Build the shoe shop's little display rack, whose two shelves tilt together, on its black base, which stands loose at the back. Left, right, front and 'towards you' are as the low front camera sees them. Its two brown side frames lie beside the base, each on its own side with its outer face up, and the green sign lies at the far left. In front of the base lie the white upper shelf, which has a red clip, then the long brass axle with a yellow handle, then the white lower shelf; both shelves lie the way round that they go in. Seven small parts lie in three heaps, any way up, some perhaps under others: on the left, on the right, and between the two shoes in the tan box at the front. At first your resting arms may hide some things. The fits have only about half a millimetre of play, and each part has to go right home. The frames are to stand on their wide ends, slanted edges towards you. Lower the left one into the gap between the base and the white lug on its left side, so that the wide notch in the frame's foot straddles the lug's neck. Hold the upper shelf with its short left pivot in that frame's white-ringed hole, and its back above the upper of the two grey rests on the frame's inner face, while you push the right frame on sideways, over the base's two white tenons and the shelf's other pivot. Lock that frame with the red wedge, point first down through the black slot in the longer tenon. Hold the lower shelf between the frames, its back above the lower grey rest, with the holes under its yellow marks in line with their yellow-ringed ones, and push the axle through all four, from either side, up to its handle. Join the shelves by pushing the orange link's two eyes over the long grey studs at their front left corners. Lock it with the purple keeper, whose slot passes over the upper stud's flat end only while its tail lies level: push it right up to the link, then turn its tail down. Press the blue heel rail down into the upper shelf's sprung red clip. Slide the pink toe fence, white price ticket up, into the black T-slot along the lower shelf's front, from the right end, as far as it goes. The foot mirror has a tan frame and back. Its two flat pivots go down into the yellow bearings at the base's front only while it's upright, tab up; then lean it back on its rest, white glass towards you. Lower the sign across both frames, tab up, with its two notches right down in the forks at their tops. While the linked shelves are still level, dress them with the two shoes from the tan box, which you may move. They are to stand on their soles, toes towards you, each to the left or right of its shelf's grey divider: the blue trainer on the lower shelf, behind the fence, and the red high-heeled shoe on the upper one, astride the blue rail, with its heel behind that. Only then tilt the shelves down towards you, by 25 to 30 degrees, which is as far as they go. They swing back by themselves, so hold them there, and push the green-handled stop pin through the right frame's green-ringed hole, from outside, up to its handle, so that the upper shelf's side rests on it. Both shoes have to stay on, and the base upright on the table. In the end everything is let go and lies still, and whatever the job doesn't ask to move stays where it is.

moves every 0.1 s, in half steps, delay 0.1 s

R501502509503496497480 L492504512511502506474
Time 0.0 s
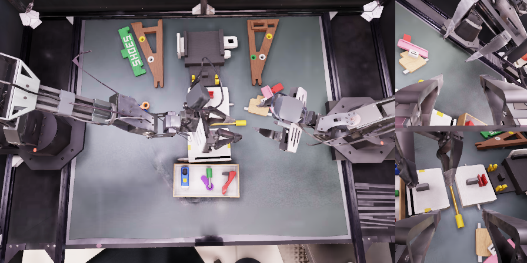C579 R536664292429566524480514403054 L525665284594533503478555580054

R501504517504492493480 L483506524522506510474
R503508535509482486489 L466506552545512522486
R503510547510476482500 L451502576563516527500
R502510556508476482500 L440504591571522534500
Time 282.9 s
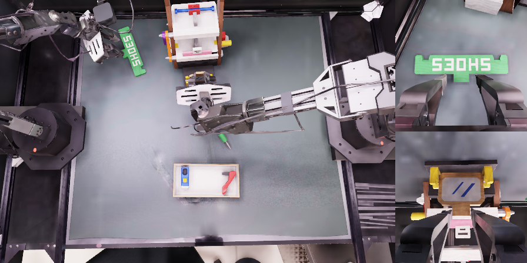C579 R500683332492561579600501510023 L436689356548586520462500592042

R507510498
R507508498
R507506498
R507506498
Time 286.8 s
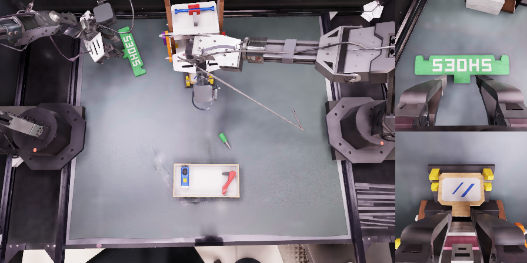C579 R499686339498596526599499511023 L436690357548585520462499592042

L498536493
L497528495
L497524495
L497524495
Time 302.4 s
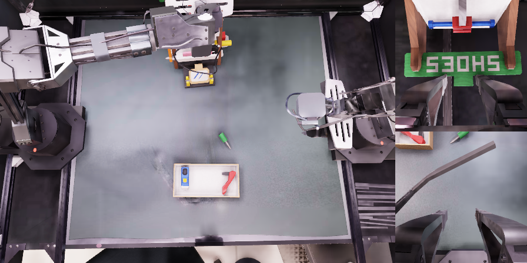C579 R564657285468595498504500400036 L496637369490550586599501511041

L497492501
L497494501
L500488494
L503488486
L504480470
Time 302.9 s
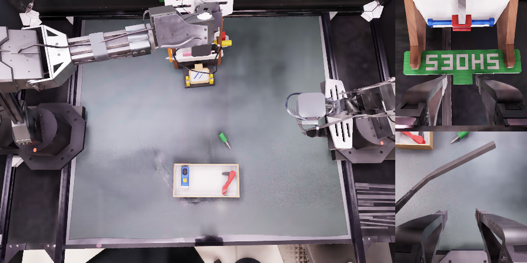C579 R564657285468595498504500400036 L495637369490550586599501511041

L509474454
L512482432496494494475
L516496421491486489475
L521526401483474482486
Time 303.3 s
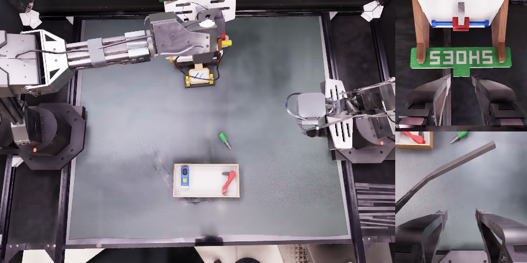C579 R564657285468595498504500400036 L496633361489551585599499514024

L525556388478466478500
L528572381476460477500
L529578377474460477500
L529576377472458476500
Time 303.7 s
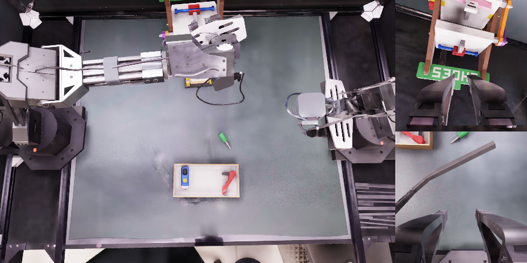C579 R564657285468595498504500400036 L500640342480563575592487536016

L527574376472458476500
L527576376472458476500
L527574376472460476500
L528574374472460476500
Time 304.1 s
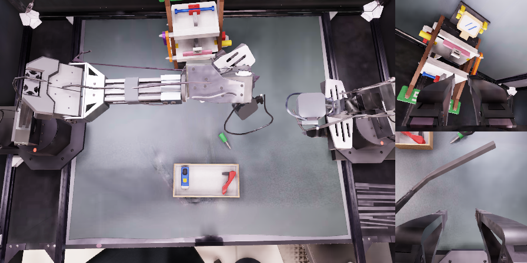C579 R564657285468595498504500400036 L504651321474578557576479562016

L528574374472460476500
L526574372473460474500
L528574374473460474500
L528574372472460476500
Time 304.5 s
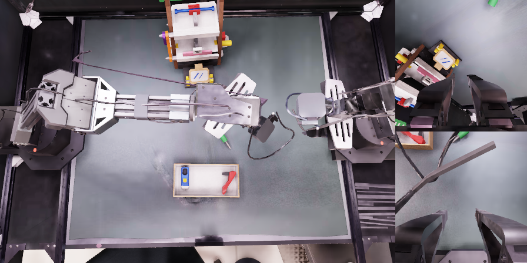C579 R564657285468595498504500400036 L508662300477590538552479583016

L524580373472460478500
L522578372472460476500
L522580372472460476500
L523572375474462477500
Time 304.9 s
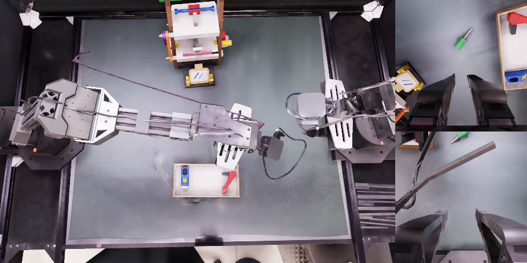C579 R564657285468595498504500400036 L513674279485597518524486596016

L524564379475464475500
L516550404479472480500
L510536427484480486500
L505516460490488492500
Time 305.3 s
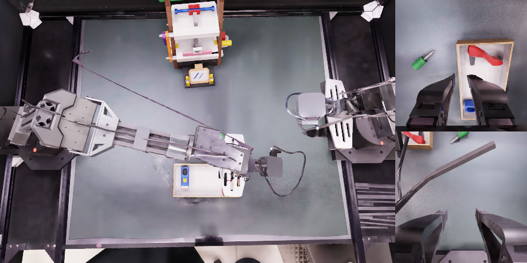C579 R564657285468595498504500400036 L517684260496600504503496600016

L501504484495494496500
L499500491
L499498496
L499496496
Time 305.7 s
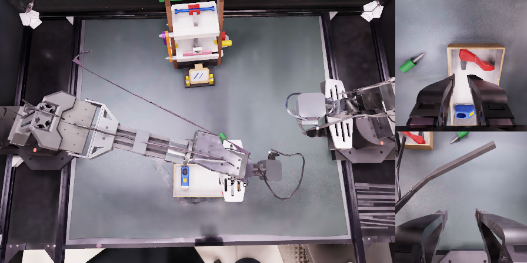C579 R564657285468595498504500400036 L518686257498600501499498600016

L499496496
L499496496
L501496496
hold
hold
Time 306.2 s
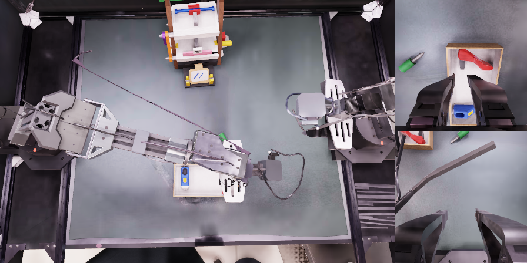C579 R564657285468595498504500400036 L518686257499600501498499600016

hold
L499506497
L498510499
L499528497
L498540499
L498536499
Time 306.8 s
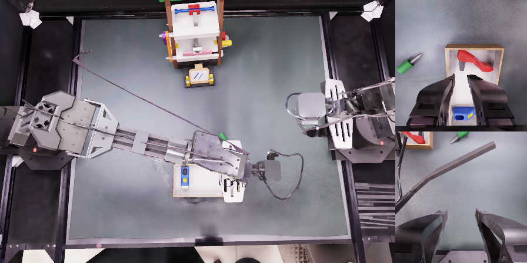C579 R564657285468595498504500400036 L518687257500600500498500600016

L496540499
L494544500
L494548500
L494546500
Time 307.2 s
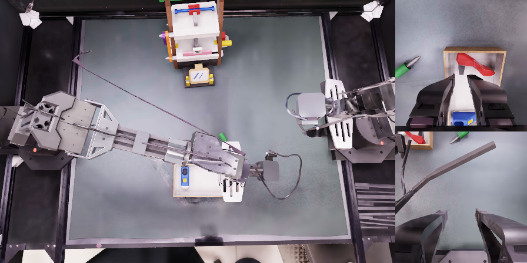C579 R564657285468595498504500400036 L518690257501600500498500600016

L494544500
L494542498
L496542501
L493538502
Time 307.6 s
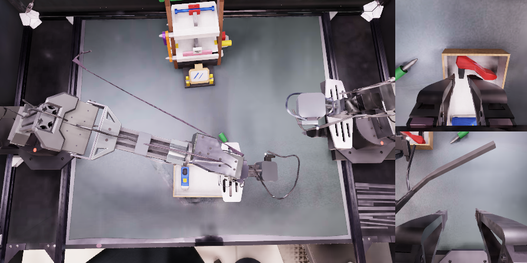C579 R564657285468595498504500400036 L518694256501600500498500600016

L493536502
L493532502
L493530502
L493528502
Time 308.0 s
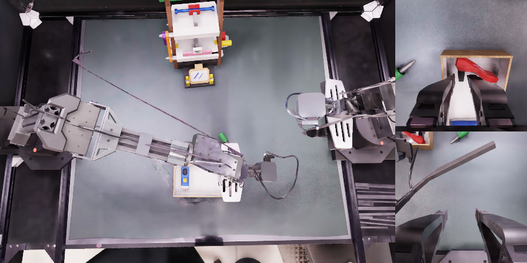C579 R564657285468595498504500400036 L518695256501600500498500600016

L494528500
L494524500
L494524500
L496516501
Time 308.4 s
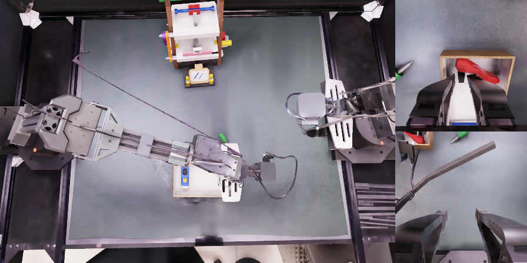C579 R564657285468595498504500400036 L518697256500600500498500600016

L497510501
L498506499
hold
hold
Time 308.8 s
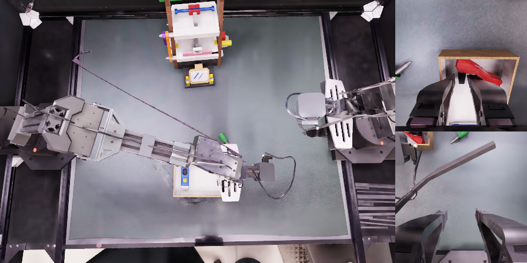C579 R564657285468595498504500400036 L517699256499600501498499600016

hold
hold
L502500501500502500483
L500498500500502500483
L502498501500500500491
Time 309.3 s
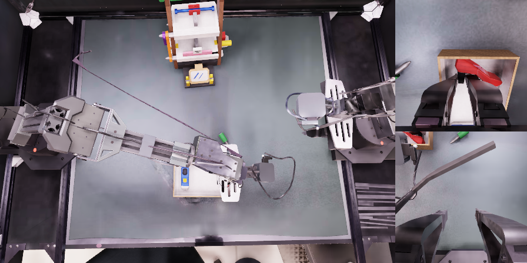C579 R564657285468595498504500400036 L517699256499600501498499600009

L502498501500500500491
L502500501500500500491
hold
hold
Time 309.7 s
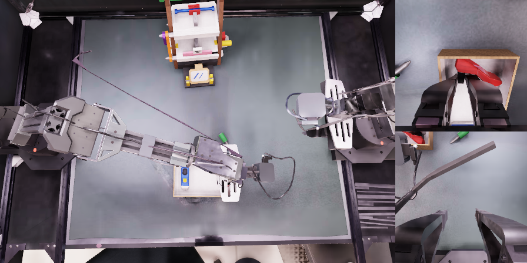C579 R564657285468595498504500400036 L517699256498600501498499600009

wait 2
L502490501
L499480502
L499460502
L502436501
L503418505499498491491
L504406508500496481491
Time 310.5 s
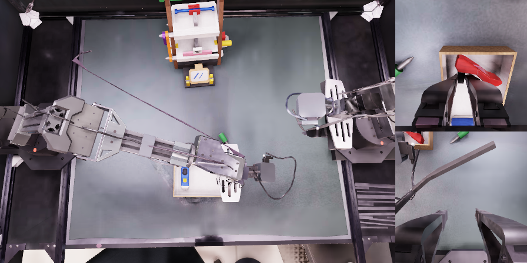C579 R564657285468595498504500400036 L517695257497600501499499600009

L499406523504490463491
L492416535508484452491
R491496495498510506500 L490416543511478436491
R481494487494518511500 L486416548514476429491
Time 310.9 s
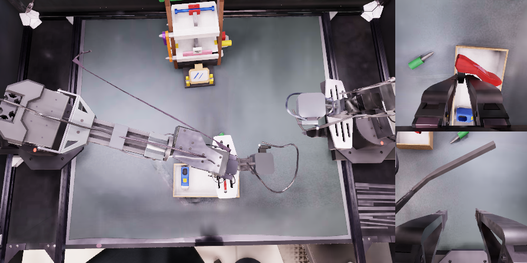C579 R563657285468595499503499400036 L517682261518598505490497599009

R461488472489538520500 L483414549515478423491
R444484458487552527500 L481418551515480423491
R431478449484560535500 L482426547515482429491
R423472447483564539500 L482436542517486436491
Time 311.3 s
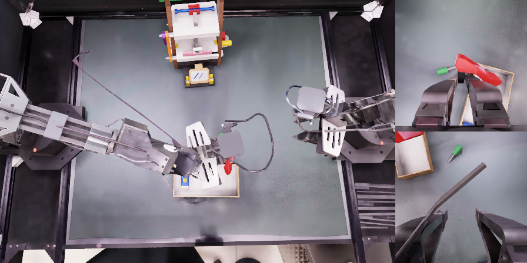C579 R557656280457590503474490404036 L515667271557580520469499595009

R419466445482564540500 L485456531515494455491
R421468446485564539500 L489468520514500471491
R420466448485564539500 L492486512511500487491
R420466448487566538500 L492498506508502496491
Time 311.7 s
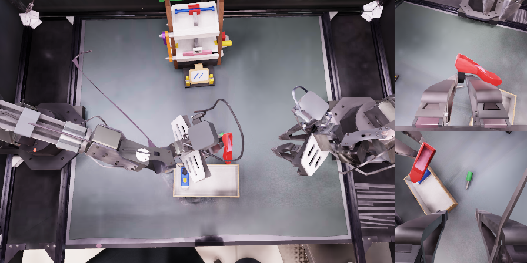C579 R543652271442580515438469428036 L514659276575560528462503593009

R423468453488564536500 L493504502
R426470456488562536500 L493504502
R435484474491546527500 L495504503
R442496489496530520500 L493504502
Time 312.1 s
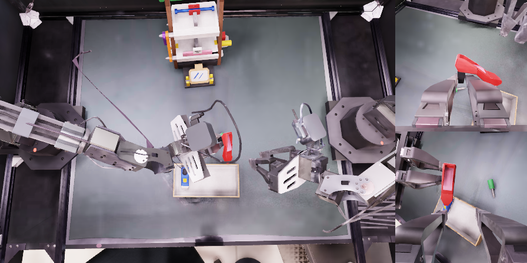C579 R529649263436570533423449461036 L514659276576559529463502593009

R460502501498514512500 L495504503
R472502509500506506500
R484496509
R490490505
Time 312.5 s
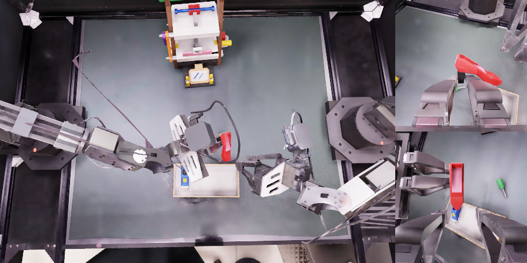C579 R523652262436567538423444469036 L513659276575559529463501593009

R495486503
R495486503
R497486503
R497486503
R497488501
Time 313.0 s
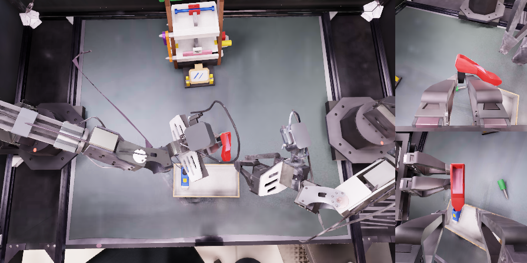C579 R522652262436567538423444469036 L513659276575559529463501593009

R497490501
R499492502
R499492502
R502496501
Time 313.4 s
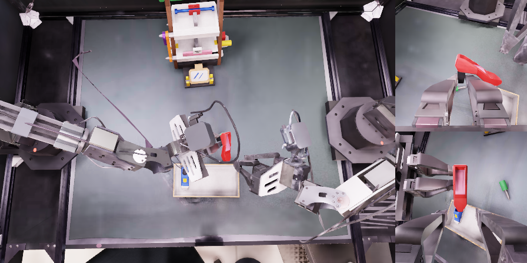C579 R522651263435566538424443469036 L513659276575559529463501593009

hold
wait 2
R495506503501500503500
R491512508501500504500
R485522514500500506500
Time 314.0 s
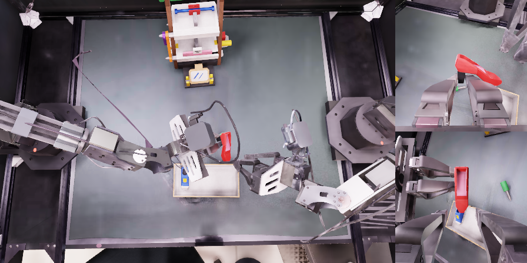C579 R521650263434565538425442470036 L513659276575559529463501593009

R483534520
R489534515504500499500
R490534516
R492532512
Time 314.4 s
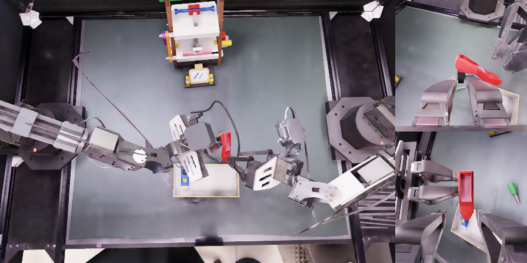C579 R518651265432562538427438471036 L513659276575559529463501593009

R492530512
R494530513
R494530511
R494530511
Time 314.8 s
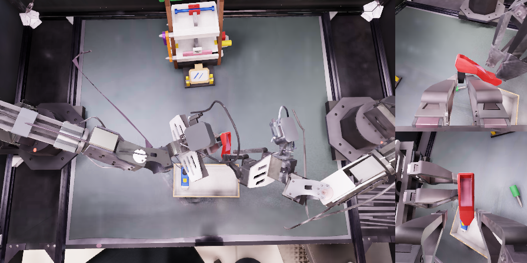C579 R515653266432562538427438470036 L513659276575559529463501593009

R497528509
R499524508
R499524510
R499524508
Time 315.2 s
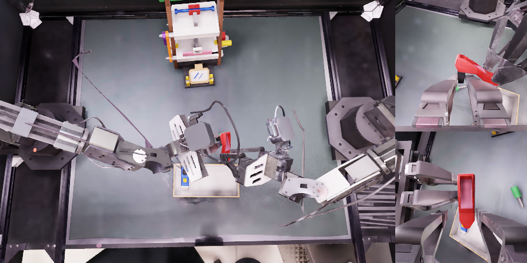C579 R514655267432562538427438470036 L513660276575559529463501593009

R501522509 L502496501
R501522509
R501520509
R503520509 L504496499
R503520509
R502518507
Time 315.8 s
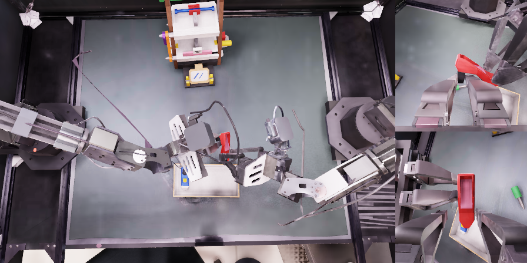C579 R514656267432562538427439470036 L512660276575559529463500593009

R503510505
R503504497
R504500495
R503500497
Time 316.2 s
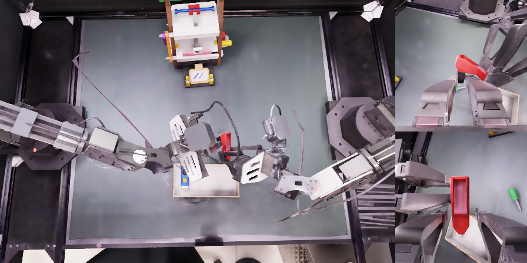C579 R514658268433563539426440469036 L513659276575559529463501593009

R503500497
R501498496
R501498496
R501496496
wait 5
R498498499499500502464
R498498499499500502464
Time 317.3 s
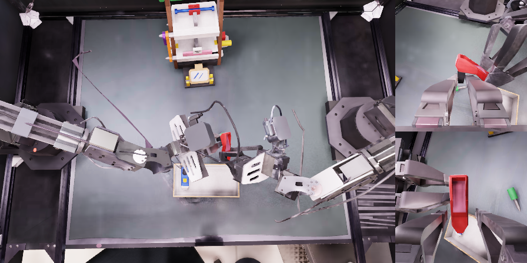C579 R514658268433563539426440469029 L513659276575559529463501593009

R500498500499500502479
R500500500500500500480
R500500500500500500480
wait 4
L500500500500500500514
L500500500500500500514
L500500500500500500511
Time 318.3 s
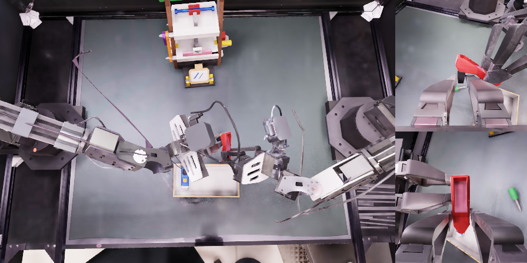C579 R514658268433563539426440469022 L513659276575559529463501593016

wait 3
R499500504
hold
L491492495
L480484491
L463470485
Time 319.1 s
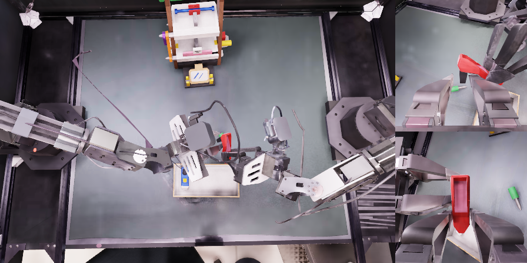C579 R514658268433563539426440469022 L512659276575559530463501593022

L448462478
L451468483
L458476488
L474490495
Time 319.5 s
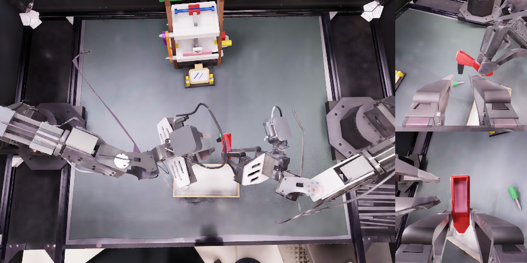C579 R514658268433563539426440469022 L506653273576558529463501593022

L484500499
L491504501
L493504502
L493504502
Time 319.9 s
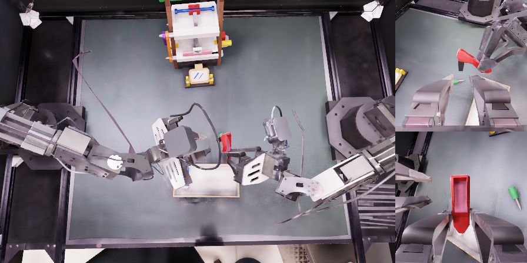C579 R514658268433563539426440469022 L504652272576558529463501593022

L493502502
L494504500
hold
hold
hold
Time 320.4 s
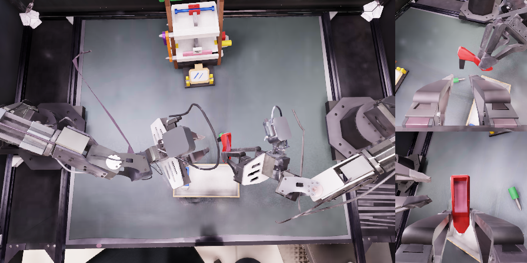C579 R514658268433563539426440469022 L503652272575559529463501593022

hold
R497498520501502496490 L496510492496490501505
R497496541501504490490 L492520487494478504505
R491490588503508478490 L483544469489456509500
R484480621505512472490 L479560455484438509500
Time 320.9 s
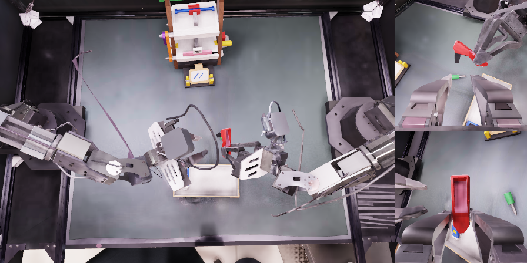C579 R514659273437566541423445469022 L502654271571561535454503589026

R478474647505518468490 L474572445483426513500
R478472653503520465490 L470576444482420515500
R477476655503520465490 L469576443482418515500
R476480652503518465490 L467578442482418515500
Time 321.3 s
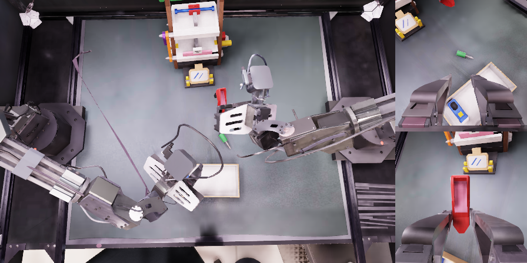C579 R512656299457575550410465474022 L497667262545571554420506559026

R476482652506518464490 L467574442480420514500
R476480652506518464490 L468574445480422514500
R477482642505518468490 L476556458485440512500
R479486630505514474490 L483540469489456509500
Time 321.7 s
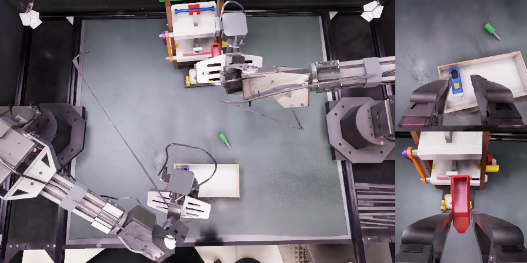C579 R509654328482580557402490483022 L491680252511579560401503515026

R481498601503508486490 L494518487494476504500
R483506576500504494490 L501506498497488501500
R483510556 L505500504498494499500
R483512549 L506500506
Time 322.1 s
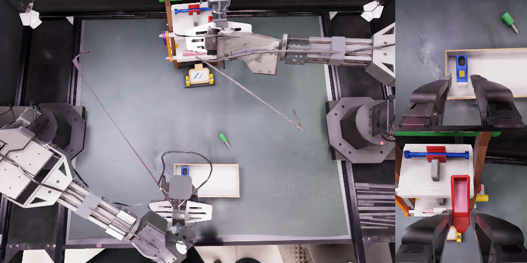C579 R508655346495581559401502489022 L489684249501582558400500502026

R482506534 L506498506
R485500527500500506490 L504500506
R485494512500500506490 L503498503
R487492502 L501500503
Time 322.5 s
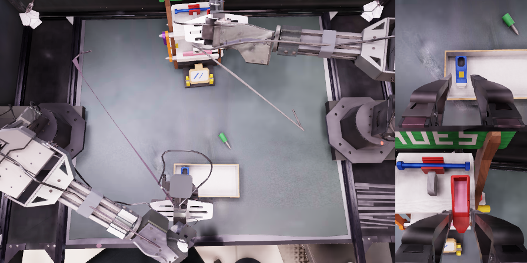C579 R508658353496581559401502489022 L489684249500582557400500500026

R488488498
R489488501
R488488498
R488488498
R492490499
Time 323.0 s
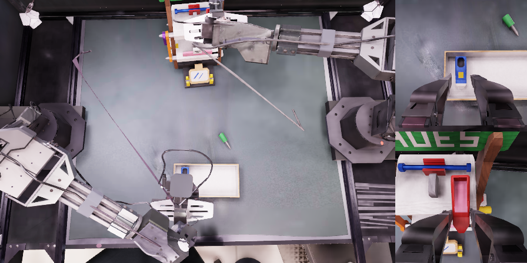C579 R507658353495581559401501489022 L489684250500582557400500500026

R494494498
R497496497
R499498497
hold
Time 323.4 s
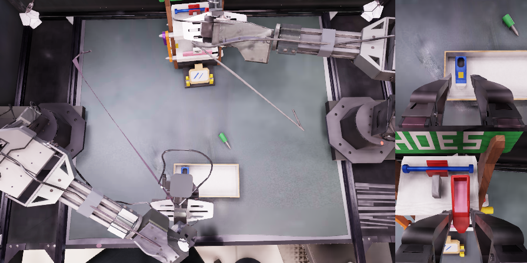C579 R506657353494581559401500489022 L489684250500582557400500500026

hold
R499500504
R496498511
R497500522
R498504531
R502506537
R502506539
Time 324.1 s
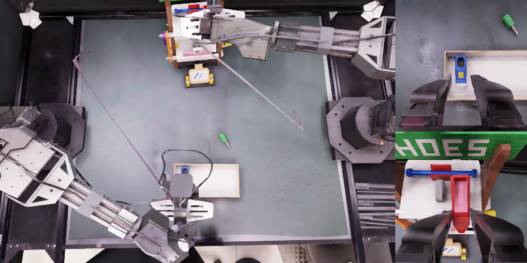C579 R505657355493581559401500488022 L489684250500582557400500500026

R501506534
R500504532
R501504528
R499504527
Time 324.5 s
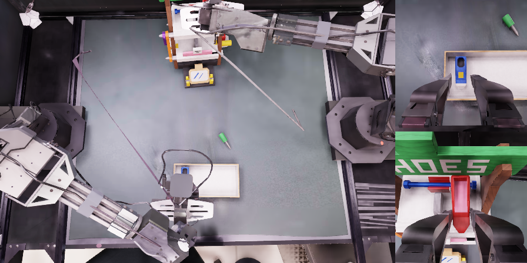C579 R505657360493581558401500488022 L489684250500582557400500500026

R501504530
R501504530
R501504522
R502508513
